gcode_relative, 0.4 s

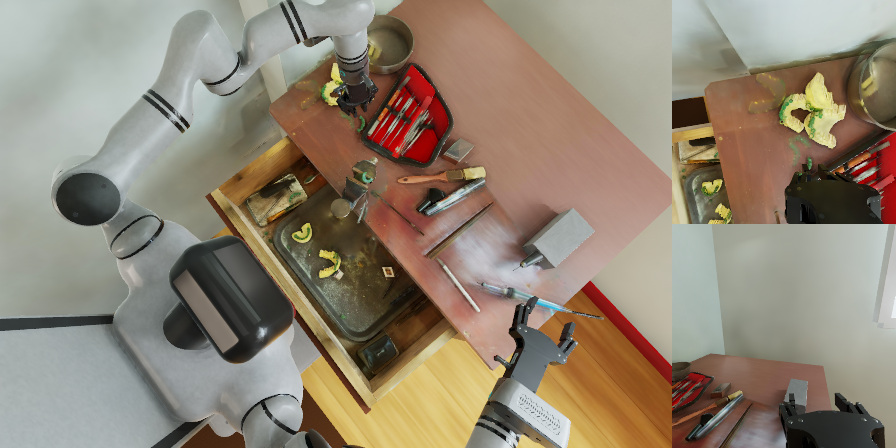R 424 -342 179, 94 21 -26, 23 -97 3, 64. L 476 197 52, 9 -8 -99, 98 -17 10, 20. Camera 162 -106 842, 13 16 -98, 77 -64 0

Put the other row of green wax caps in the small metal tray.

T2 G91 G1 X0.7 Y-0.4 Z-0.1 A0.0 B0.0 C0.0 S20.6
